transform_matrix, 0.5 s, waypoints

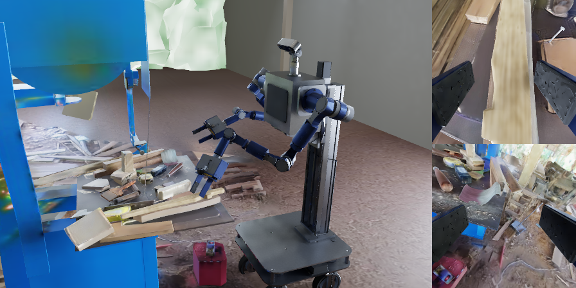R 388 -405 115, 93 -1 -36, 10 -95 31, 86. L 586 221 78, 60 28 -75, 26 -95 -14, 68. Camera 1030 1677 860, -32 -88 -34, -94 34 0
right matrix: 0.343 0.104 0.934 0.388 0.324 -0.946 -0.014 -0.405 0.882 0.307 -0.358 0.115; gripper: 0.086
left matrix: 0.756 0.265 0.599 0.586 0.116 -0.954 0.276 0.221 0.645 -0.139 -0.752 0.078; gripper: 0.068

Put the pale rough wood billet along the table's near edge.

right matrix: 0.344 0.103 0.933 0.388 0.323 -0.946 -0.015 -0.405 0.882 0.307 -0.359 0.114
left matrix: 0.707 0.273 0.652 0.604 0.178 -0.961 0.210 0.122 0.685 -0.033 -0.728 0.112
